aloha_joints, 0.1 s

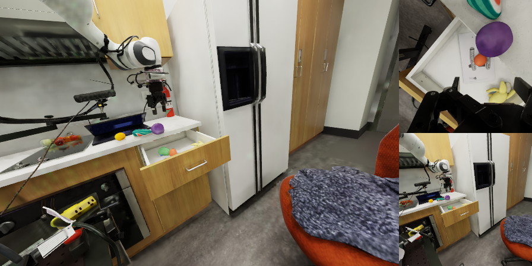R joints 25 20 1 -97 6 117 84, 575 299 272, -6 9 -99, 87 49 -1, 87. Camera 252 -374 355, 62 72 -31, 71 -69 -16
[0.431, 0.351, 0.016, -1.697, 0.098, 2.038, 1.470, 0.99]

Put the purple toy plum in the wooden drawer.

[0.487, 0.443, -0.005, -1.570, 0.088, 1.965, 1.754, 1.00]
